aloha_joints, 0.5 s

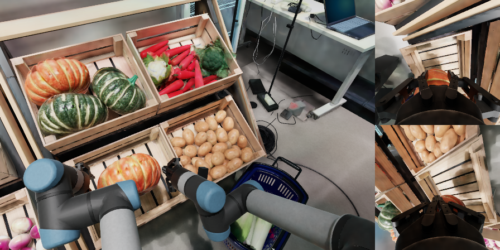R joints -141 -79 122 -190 -86 119, 395 261 714, 61 58 -54, -70 7 -71, 1. L joints -155 -119 126 -119 -97 -86, 288 500 744, 39 4 -92, 87 33 38, 55. Camera -70 142 1459, 69 6 -73, 8 -100 0
[-2.697, -2.070, 2.205, -2.084, -1.701, -1.493, 0.65, -2.464, -1.378, 2.130, -3.319, -1.503, 2.084, 0.01]

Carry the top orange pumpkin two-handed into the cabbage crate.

[-2.675, -2.053, 2.277, -2.150, -1.736, -1.484, 0.65, -2.447, -1.343, 2.160, -3.359, -1.504, 2.080, 0.00]
